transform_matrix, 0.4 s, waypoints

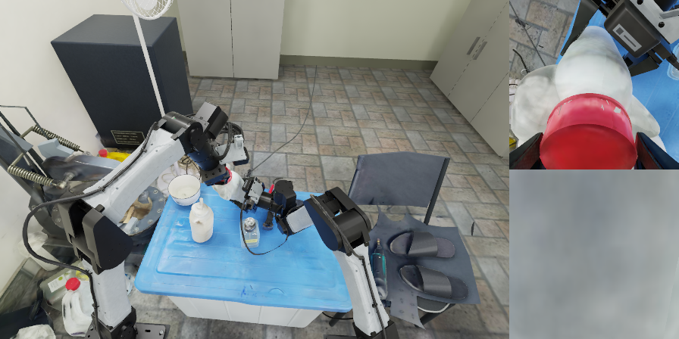R 435 64 97, 36 93 -2, 85 -32 41, 73. L 377 96 242, 35 -22 -91, -89 -37 -26, 55. Camera -126 -17 791, 69 2 -72, 5 -100 2
right matrix: -0.378 0.853 0.361 0.435 0.164 -0.322 0.932 0.064 0.911 0.412 -0.018 0.097; gripper: 0.073
left matrix: 0.278 -0.893 0.354 0.377 -0.903 -0.369 -0.222 0.096 0.329 -0.258 -0.908 0.242; gripper: 0.055

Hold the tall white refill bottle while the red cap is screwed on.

right matrix: -0.382 0.853 0.355 0.434 0.162 -0.317 0.935 0.066 0.910 0.414 -0.017 0.096; gripper: 0.033
left matrix: 0.181 -0.918 0.354 0.377 -0.941 -0.266 -0.209 0.097 0.286 -0.295 -0.912 0.240; gripper: 0.048
